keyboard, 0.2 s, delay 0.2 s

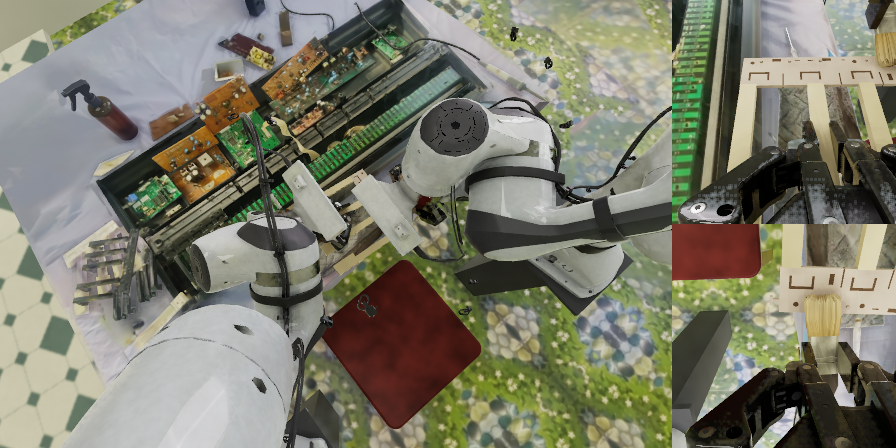R 154 677 218, 7 100 6, -61 -1 80, 23. L 23 695 208, 61 66 43, 58 0 -82, 14. Camera 825, 0 97 25, 100 0 0

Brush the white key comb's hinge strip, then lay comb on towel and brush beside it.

R> w1 x23 L> x14
